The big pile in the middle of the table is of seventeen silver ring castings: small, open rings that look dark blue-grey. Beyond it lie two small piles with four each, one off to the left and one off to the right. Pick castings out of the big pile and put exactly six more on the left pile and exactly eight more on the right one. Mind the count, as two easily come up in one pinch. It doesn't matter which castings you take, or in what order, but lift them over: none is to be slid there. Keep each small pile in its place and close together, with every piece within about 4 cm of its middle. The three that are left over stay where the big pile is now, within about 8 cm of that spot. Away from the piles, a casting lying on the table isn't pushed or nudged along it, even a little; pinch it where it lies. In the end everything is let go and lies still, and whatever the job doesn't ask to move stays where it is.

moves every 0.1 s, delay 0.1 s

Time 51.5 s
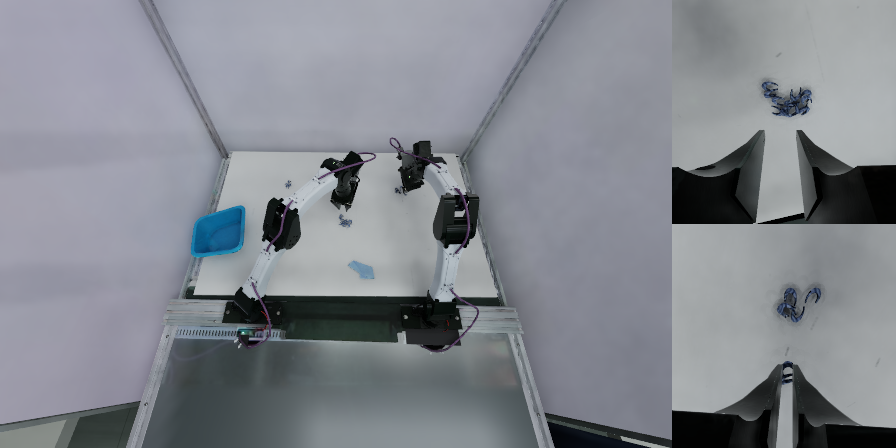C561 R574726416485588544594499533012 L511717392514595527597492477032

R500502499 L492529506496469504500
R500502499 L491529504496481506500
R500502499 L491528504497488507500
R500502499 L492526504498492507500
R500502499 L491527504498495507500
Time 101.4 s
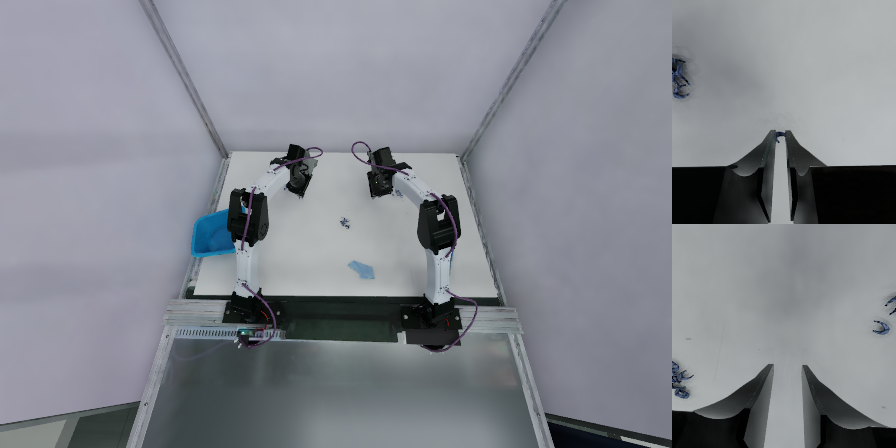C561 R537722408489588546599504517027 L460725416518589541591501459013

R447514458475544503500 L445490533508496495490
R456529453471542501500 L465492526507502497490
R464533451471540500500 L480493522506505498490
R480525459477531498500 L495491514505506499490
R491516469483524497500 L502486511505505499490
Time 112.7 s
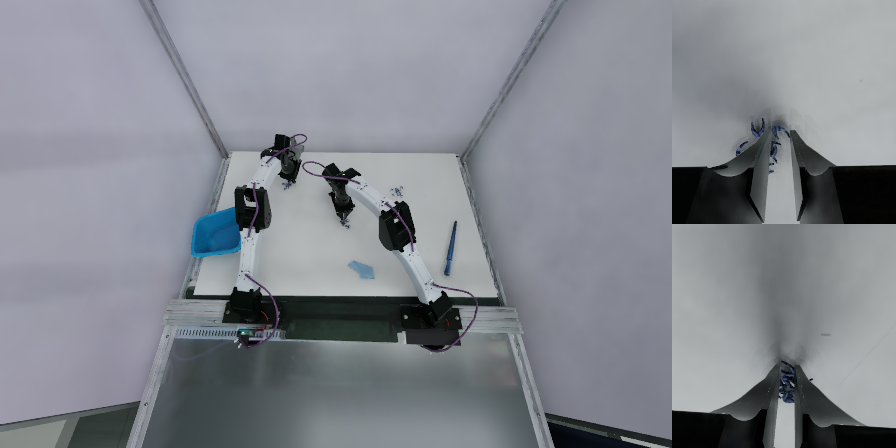C561 R508739391496598519596498528015 L454733440519586548592500462021

R496471504505500504490 L500472503506500499500
R496461505507500506490 L500461504508500498500
R495450507509500507490 L501450505510500498500
R509442512511500507490 L513449495510500498511
R523435518513500508490 L526450485509500498511
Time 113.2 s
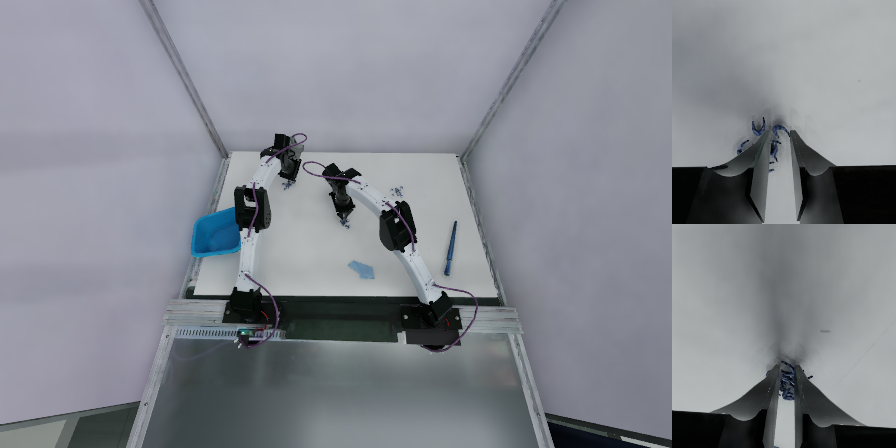C561 R508736391495598519596499528015 L455730440520585550593501462023

R546440526514500507490 L544458469508500499508
R564447537517500507490 L558464463508500499500
R574459545518499507490 L564471459505500500500
R576467547520498506490 L562474460502500500500
R571472548521496506490 L556477462499499502500
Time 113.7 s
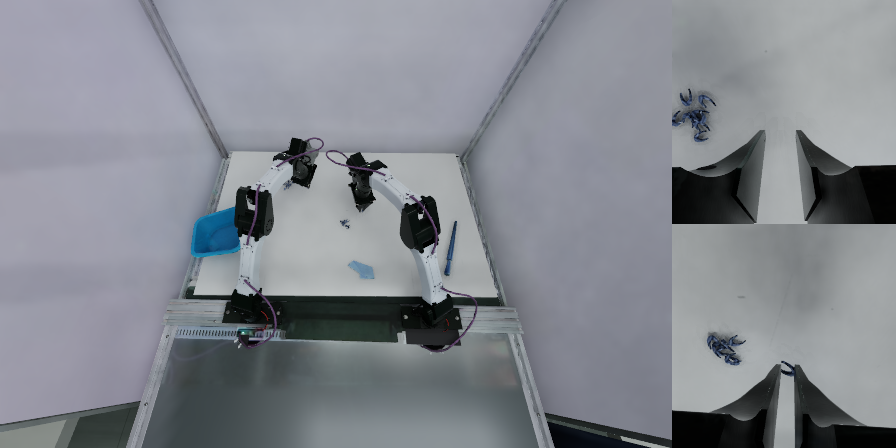C561 R534728396495597525597499523015 L476724423522585548590500457031

R567474547521494506490 L551482457495499503500
R566475548521493505490 L548487450491499505500
R567477549521493505490 L550486449489500505500
R562479545518493504490 L552489451489500505500
R555481541516493503490 L551500451487501506500
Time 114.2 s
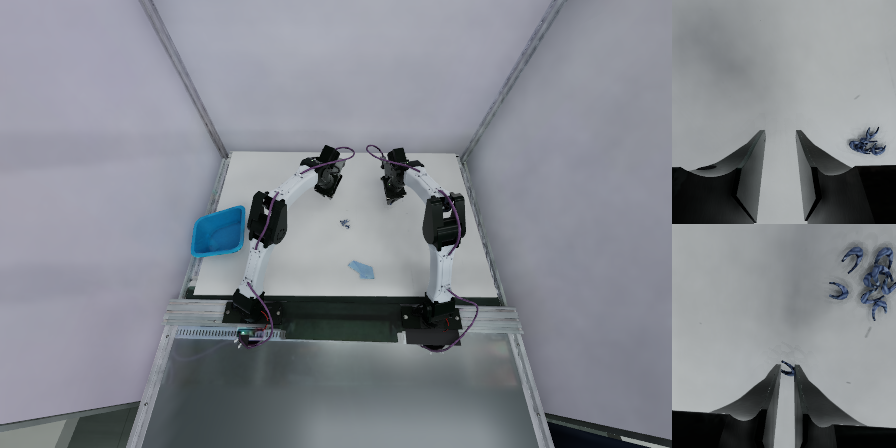C561 R563731406492594534598501522015 L500719406522589539588499453031

R536479535514493502490 L541516451485500508500
R521481529512493501490 L533523453484500509500
R507482525511493501490 L518517464487498508500
R500482524511494501490 L508508476492497506500
R497481523511495501490 L498500487496497504500
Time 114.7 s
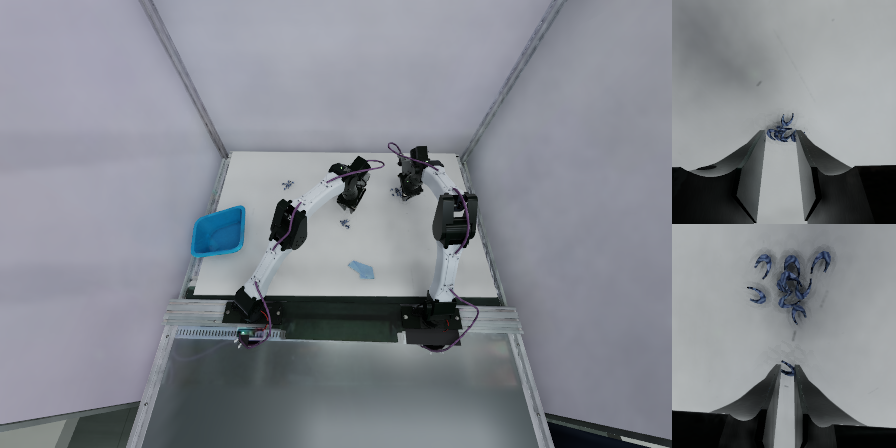C561 R574731410489592537597501525015 L517726391517596524586497449031

R497480523511496501490 L495496494499497503500
R498480522510497501490 L494495500
R498481521510497501490 L495495501
R498482519509497501490 L496495502
R499486514507498500490 L496495502
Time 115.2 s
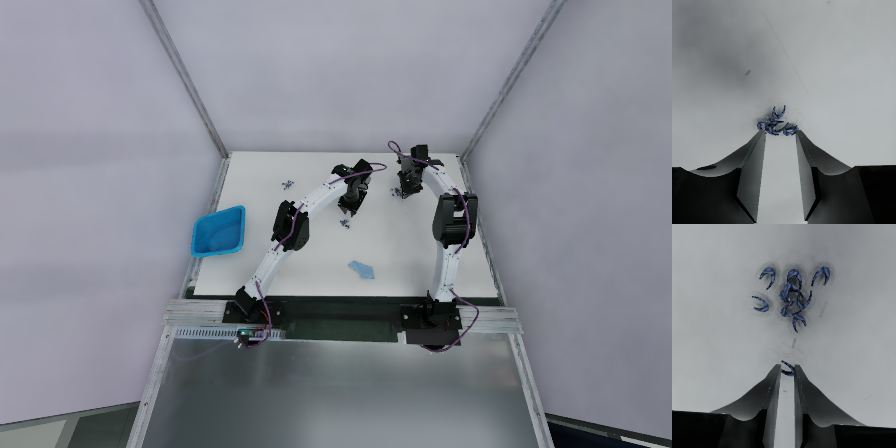C561 R573728414488590542596501527015 L516726389515596522587498451031

R500491507504499500490 L496495502
R501495503 L497495502
R501497500 L498495501
R501497499 L499495501
R501497499 L500495501
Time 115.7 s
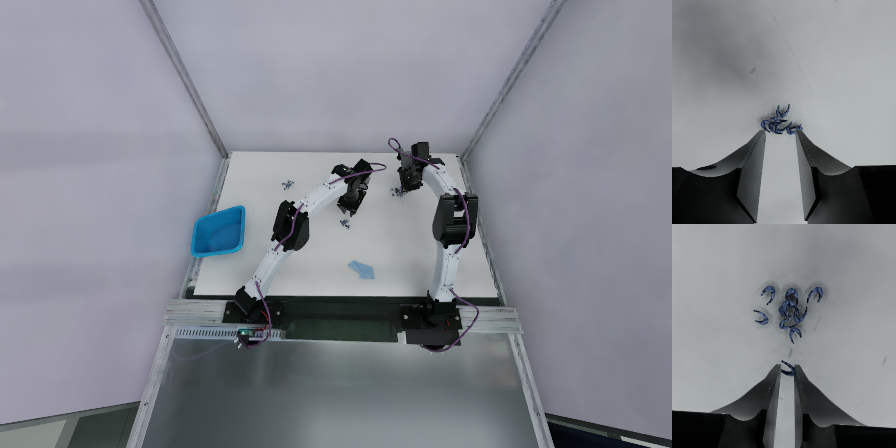C561 R573727416487588545596500529015 L516726390513596523588499452031

R501498499 L500495501
R501498499 L500495501
R501498499 L501495501
R501498499 L501495501
R501498499 L501496501
R501498499 L501497500
R501498500 L500498500
R501498499 L500498500
R501498499
R500498499 L501498499
L501498499
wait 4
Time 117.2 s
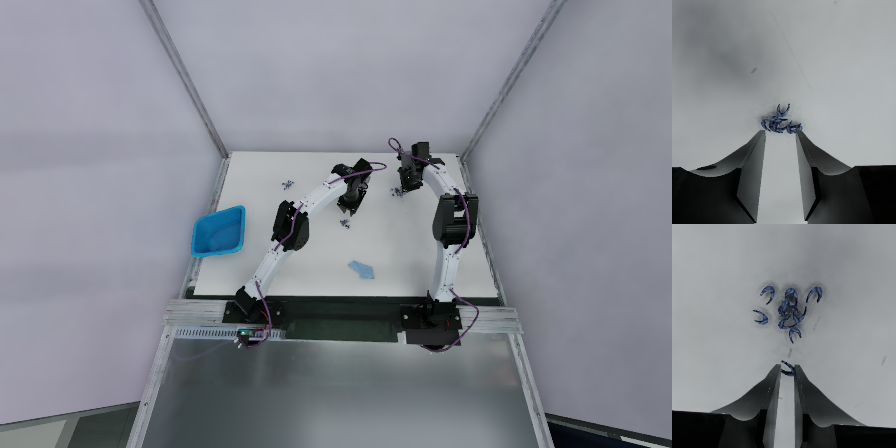C561 R573727416487588545596500529015 L516725390514596524588499452031

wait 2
R500502499 L499503500
R500502499 L499503500
R500502499 L502502499500514501494
R500502499 L505502497500528502494
R500502499 L506502496501537502500
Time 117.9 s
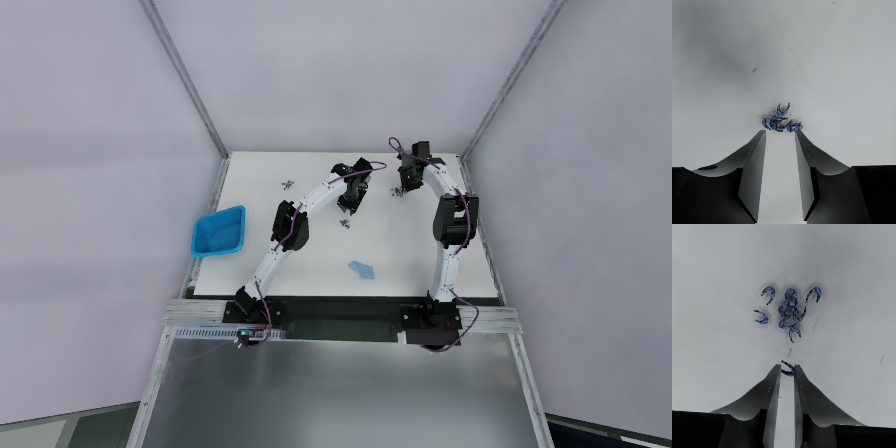C561 R573726416487588545596499529015 L515725390515596524585500447026

R500502499 L506502496501541502500
R500502499 L506504497500532501500
R500502499 L506504497500522501500
R500502499 L506504497499513500500
L506504497499508500500
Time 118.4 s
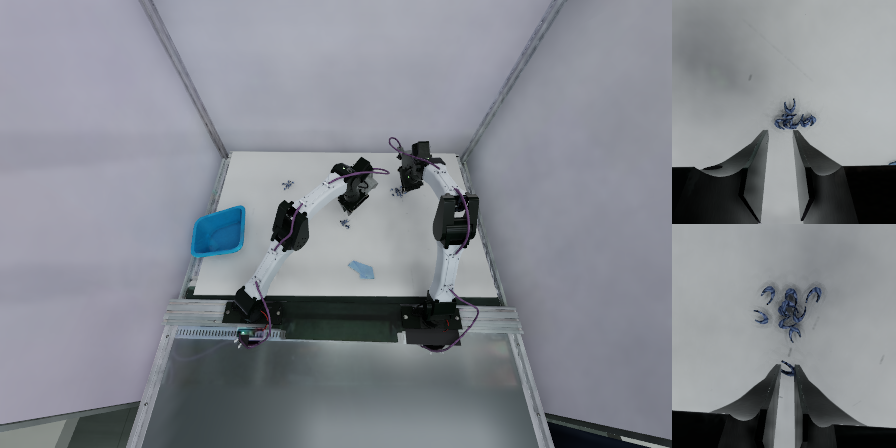C561 R573726416487588545596499529015 L515724390519596520565503424026

R500502499 L506504497499506499500
R500502499 L506504496499505499500
R500502499 L505505496498504500500
L505505497
L503505498
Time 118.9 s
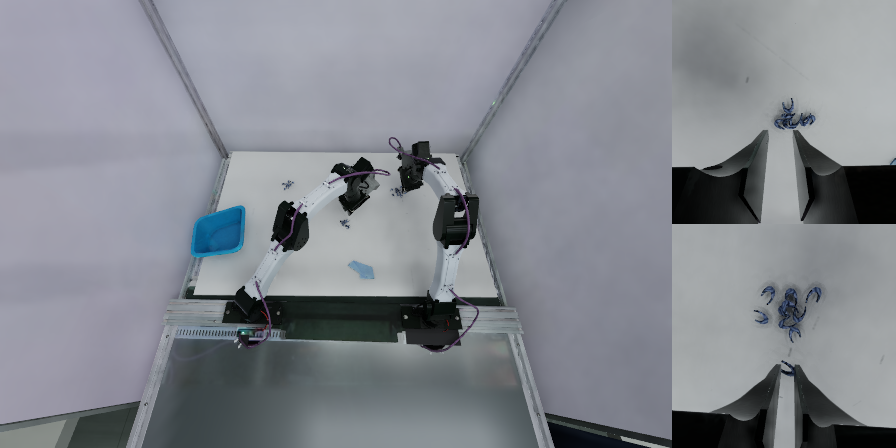C561 R573726416487588545596499528015 L517723389522596519561502421026

L500509499
L497515498497499502500
L496514498498499502500
L497509499
L497505499
